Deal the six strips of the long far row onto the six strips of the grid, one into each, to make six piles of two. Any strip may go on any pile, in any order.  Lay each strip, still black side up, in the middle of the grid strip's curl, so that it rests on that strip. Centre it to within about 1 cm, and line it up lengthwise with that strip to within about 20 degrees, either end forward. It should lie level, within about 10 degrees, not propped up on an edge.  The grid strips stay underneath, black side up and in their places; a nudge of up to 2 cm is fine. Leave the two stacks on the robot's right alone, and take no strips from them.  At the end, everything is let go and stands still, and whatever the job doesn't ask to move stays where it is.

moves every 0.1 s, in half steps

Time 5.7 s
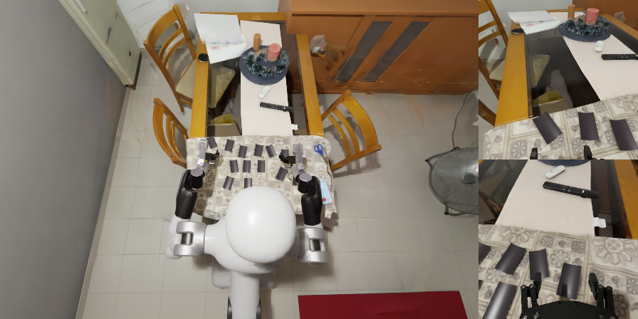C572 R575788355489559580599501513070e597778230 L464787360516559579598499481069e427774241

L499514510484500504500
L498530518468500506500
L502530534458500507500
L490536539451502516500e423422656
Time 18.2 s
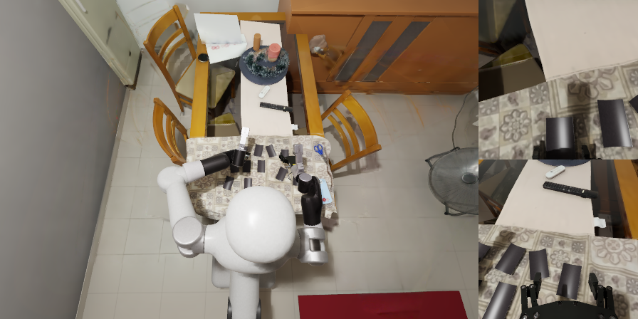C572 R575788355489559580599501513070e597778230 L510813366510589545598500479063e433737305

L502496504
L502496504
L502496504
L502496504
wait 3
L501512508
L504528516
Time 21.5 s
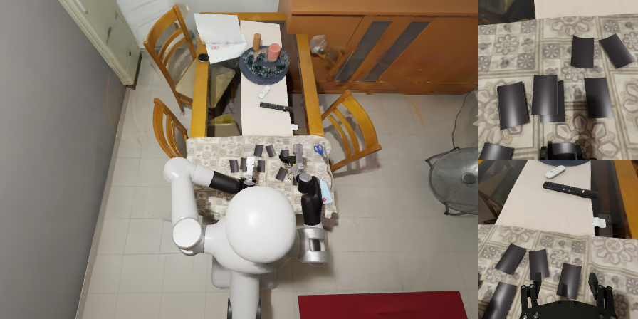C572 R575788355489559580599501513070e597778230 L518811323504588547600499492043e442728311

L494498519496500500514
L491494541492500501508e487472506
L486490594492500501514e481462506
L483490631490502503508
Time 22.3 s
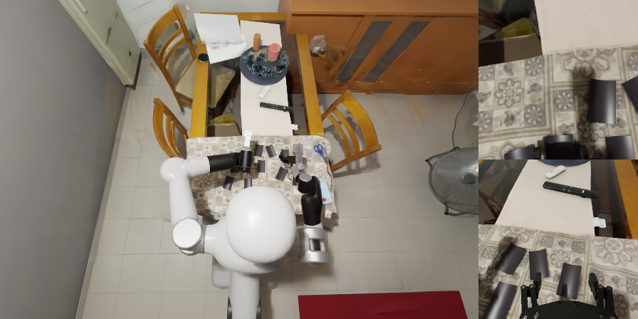C572 R575788355489559580599501513070e597778230 L513812355503595532599501490060e440726311

L498516516494500501500
L498506504
L502502496
L500502498
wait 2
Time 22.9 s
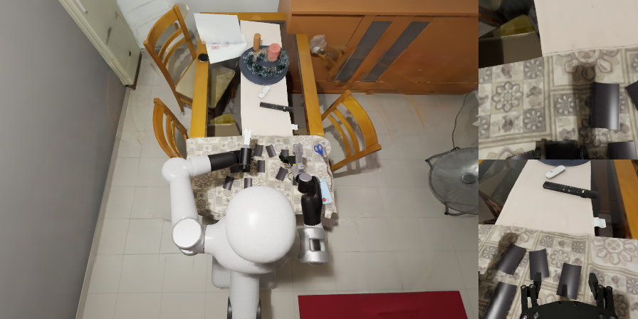C572 R575788355489559580599501513070e597778230 L514813356503595531600500490060e441727311

hold
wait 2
L501512506
L504524514
L503526510
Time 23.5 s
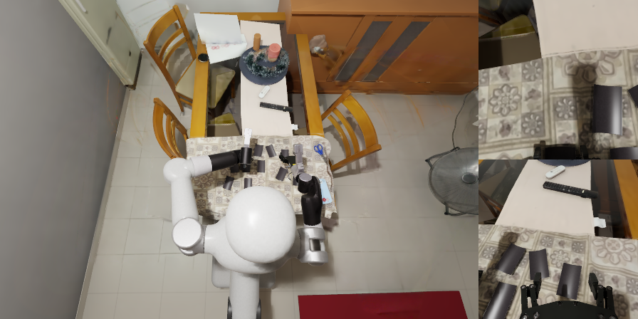C572 R575788355489559580599501513070e597778230 L514816358503595531600500490060e442729311

L500524504e503536488
L498518500e496538486
L499514494
L498506498498500498482
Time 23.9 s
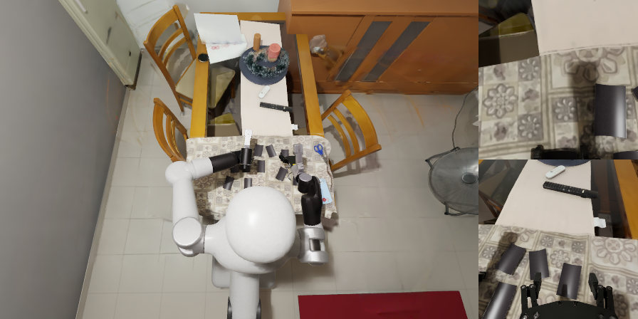C572 R575788355489559580599501513070e597778230 L514819358503595530599500490057e443733309

L498502502500500500482
L498500502500500500487
L498500500500500500494
L498500500500500500495
L498500500500500500495
L500500500500500500505
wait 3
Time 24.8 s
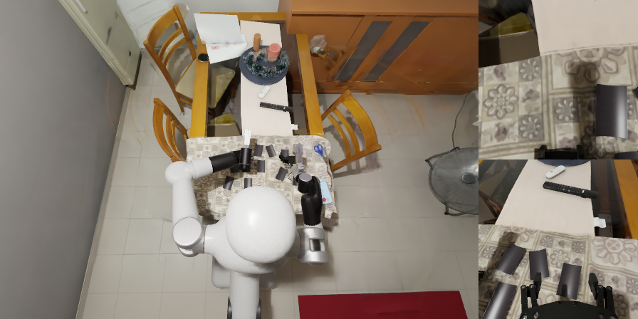C572 R575788355489559580599501513070e597778230 L514819358503595530599500490048e442733309

L503480494500498500500
L507462489
L514470484502496500500
L518492480502494500500e508518495
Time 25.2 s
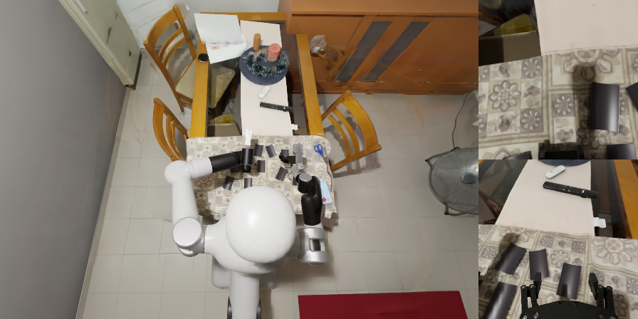C572 R575788355489559580599501513070e597778230 L515814355501595531600501492048e442732309

L516502482e507520493
L509504489
hold
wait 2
L504506502
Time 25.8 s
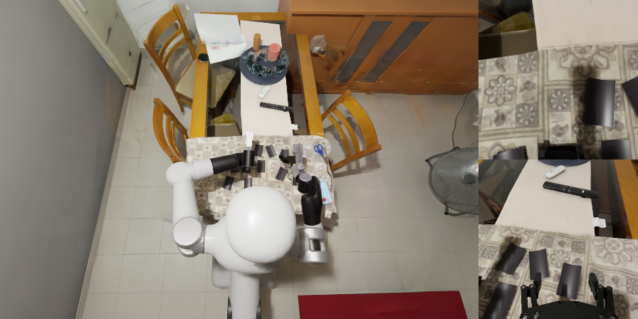C572 R575788355489559580599501513070e597778231 L517815354502595531600501493048e443735309

L504514502
R502512502486500498500 L504516500
R502526504469500495500 L500516500
R501526512459500495500e615438608 L500508500500500500514
